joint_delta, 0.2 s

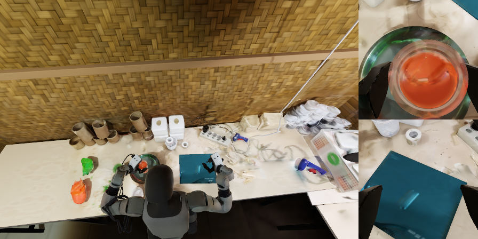R joints -8 -46 -47 -40 8 81 77, 236 -264 193, 70 37 -61, 42 -90 -6, 82. L joints -18 65 17 -36 -46 72 -40, 260 163 147, 47 -54 -69, -75 -66 1, 72. Camera -115 -58 1088, 61 -4 -79, -7 -100 -1

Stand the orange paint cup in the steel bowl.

L451497451516500495504478
